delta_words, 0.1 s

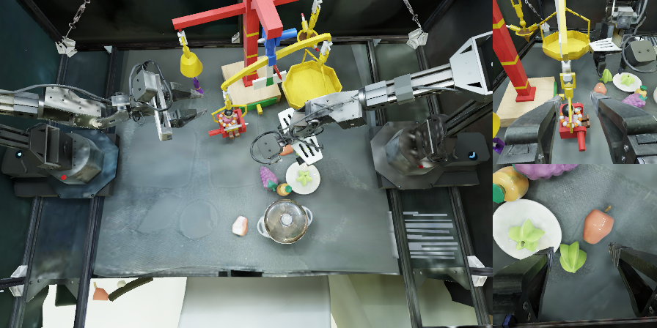R 128 759 276, -6 100 -1, -45 -2 89, 63. L -112 610 336, 93 25 26, 27 0 -96, 32. Camera 828, 0 96 29, 100 0 0

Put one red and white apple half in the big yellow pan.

R left 10 up 1 away 15 tipaway 1 ccw 2 tipright 2 close 1 L right 0 tipaway 0 close 1
